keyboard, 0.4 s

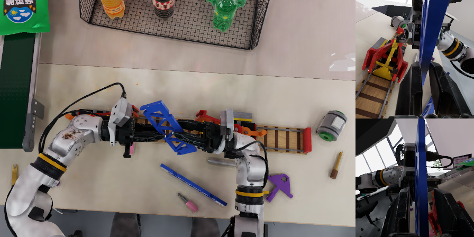R 0 681 161, -94 -29 19, 7 40 92, 25. L -39 699 154, 100 8 -3, 0 -42 -91, 8. Camera 850, 0 97 26, 100 0 0

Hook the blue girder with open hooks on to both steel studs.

R> d1 x25 L> x8
